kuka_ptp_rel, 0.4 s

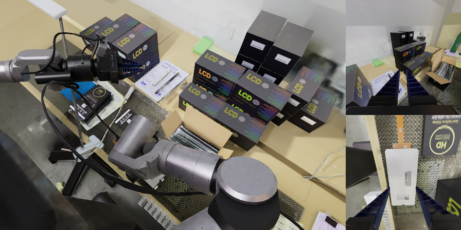R joints -82 -43 94 -122 115 -69 105, 234 -69 49, 0 8 -100, 100 -3 0, 73. L joints -11 64 -26 -115 -17 -1 19, 467 145 240, 76 -64 -12, -64 -77 0, 19. Camera 176 -238 749, 37 30 -88, 63 -78 0

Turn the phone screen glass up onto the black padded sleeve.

R: PTP_REL {A1 1.18, A2 -5.43, A3 -1.31, A4 -2.66, A5 0.59, A6 5.07, A7 -2.85}
R: GRIP(67.7)
L: PTP_REL {A1 0.31, A2 -0.38, A3 0.17, A4 1.16, A5 -0.09, A6 -4.35, A7 0.21}
L: GRIP(61.3)
